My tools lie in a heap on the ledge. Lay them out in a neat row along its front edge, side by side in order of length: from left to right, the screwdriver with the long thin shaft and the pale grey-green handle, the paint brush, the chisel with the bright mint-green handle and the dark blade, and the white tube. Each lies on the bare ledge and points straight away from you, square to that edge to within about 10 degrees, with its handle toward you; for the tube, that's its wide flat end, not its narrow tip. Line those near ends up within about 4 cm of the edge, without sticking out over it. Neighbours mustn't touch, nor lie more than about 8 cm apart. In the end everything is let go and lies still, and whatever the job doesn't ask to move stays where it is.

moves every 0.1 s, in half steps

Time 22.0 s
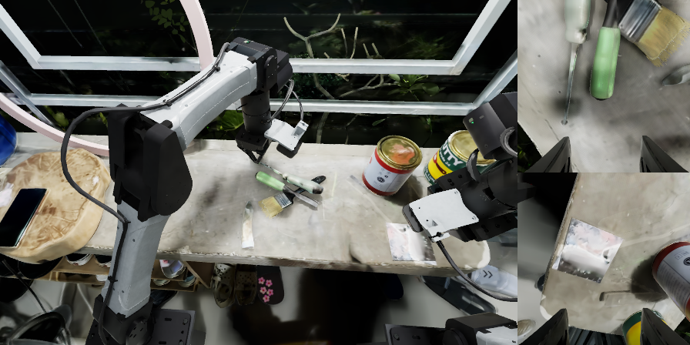C556 R575611300498599517466483593047 L495627350504600499457501410046

L507546495498530509500
L504544493496522507500
L504540493498514506500
L502538491498510506500
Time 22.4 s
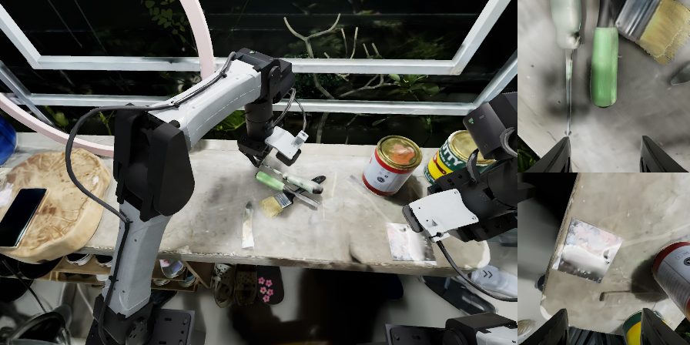C556 R575611300498599517466483593047 L495632350502600499449500414046

L502534491496508505500
L504532493497506503500
L504532493497506503500
L502530491497504503500
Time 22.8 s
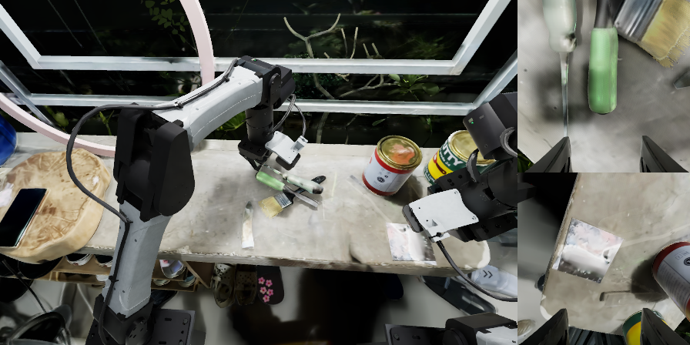C556 R575611300498599517466483593047 L495635350501600499449500414046

L504522493
L504516493
L504512493
L504512493
